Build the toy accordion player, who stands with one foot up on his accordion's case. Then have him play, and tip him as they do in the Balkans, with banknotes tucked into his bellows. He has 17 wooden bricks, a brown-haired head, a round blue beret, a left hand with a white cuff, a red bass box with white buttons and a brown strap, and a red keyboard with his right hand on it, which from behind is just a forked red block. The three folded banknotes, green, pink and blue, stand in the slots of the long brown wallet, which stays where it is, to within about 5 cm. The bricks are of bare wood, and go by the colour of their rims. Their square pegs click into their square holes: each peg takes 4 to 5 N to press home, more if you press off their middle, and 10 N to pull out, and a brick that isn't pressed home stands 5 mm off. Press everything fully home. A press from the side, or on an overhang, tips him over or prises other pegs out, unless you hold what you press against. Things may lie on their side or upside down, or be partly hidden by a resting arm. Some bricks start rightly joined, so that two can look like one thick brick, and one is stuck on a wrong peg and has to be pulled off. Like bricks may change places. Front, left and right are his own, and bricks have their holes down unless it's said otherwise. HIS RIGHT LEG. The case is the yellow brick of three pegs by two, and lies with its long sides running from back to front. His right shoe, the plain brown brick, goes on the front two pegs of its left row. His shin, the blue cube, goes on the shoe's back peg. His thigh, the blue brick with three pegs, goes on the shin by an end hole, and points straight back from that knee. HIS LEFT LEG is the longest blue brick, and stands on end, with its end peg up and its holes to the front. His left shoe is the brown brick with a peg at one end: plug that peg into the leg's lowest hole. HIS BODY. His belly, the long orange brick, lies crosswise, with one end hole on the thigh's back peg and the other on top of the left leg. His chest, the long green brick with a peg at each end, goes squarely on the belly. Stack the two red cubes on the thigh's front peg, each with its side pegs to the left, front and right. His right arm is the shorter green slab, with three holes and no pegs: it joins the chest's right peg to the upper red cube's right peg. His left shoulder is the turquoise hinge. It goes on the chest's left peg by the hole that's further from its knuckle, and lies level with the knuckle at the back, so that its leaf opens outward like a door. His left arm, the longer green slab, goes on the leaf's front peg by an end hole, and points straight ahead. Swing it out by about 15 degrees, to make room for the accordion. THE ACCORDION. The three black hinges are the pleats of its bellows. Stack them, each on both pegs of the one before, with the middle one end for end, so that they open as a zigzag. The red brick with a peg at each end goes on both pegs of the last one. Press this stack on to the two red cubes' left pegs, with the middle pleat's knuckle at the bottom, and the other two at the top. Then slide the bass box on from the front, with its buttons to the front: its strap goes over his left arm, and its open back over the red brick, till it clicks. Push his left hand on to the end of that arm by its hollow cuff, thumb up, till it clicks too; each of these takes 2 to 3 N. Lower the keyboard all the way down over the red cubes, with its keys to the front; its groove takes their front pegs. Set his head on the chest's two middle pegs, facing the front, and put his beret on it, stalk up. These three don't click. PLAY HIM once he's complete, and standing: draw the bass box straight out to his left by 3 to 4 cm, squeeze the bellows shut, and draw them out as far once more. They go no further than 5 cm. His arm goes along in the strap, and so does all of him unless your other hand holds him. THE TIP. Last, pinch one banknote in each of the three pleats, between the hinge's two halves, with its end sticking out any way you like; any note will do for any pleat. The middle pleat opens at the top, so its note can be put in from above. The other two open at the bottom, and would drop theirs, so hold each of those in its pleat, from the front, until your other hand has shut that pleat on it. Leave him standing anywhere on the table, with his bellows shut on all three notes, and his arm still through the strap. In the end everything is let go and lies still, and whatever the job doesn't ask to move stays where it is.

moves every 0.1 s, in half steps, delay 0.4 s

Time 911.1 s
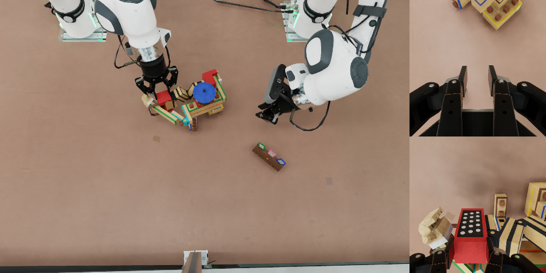C571 R469714358509597476593500536045e386600450 L553717341457589513540506592031e612604435

L530560405497532484500
L522570418495528486500
L516572429496524487500
L509558441496518490500e487560438
